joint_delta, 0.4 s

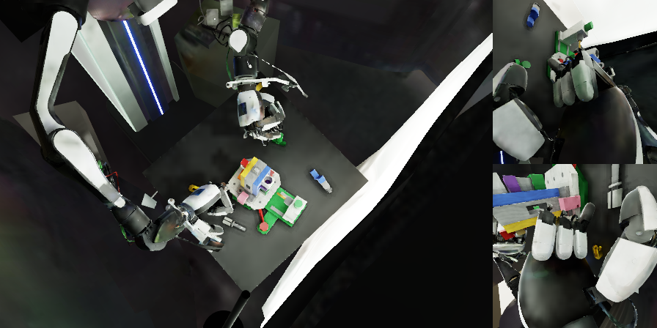R joints -36 -77 113 91 -80 121, 522 -187 43, 24 8 -97, 34 -94 1, 42, tips 36 107 70, 39 40 77, 22 74 5, 36 74 -9, 47 74 -25. L joints 28 -60 39 117 28 10, 453 89 131, 37 12 -92, 59 -80 13, 36, tips 44 -104 76, 42 -40 78, 28 -73 16, 41 -70 3, 56 -67 -11. Camera 691 -271 1244, -19 19 -96, 70 71 0

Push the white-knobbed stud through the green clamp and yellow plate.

R500500500500500500497t500500500i500500500 L561468544588458529506t500500500i500499500
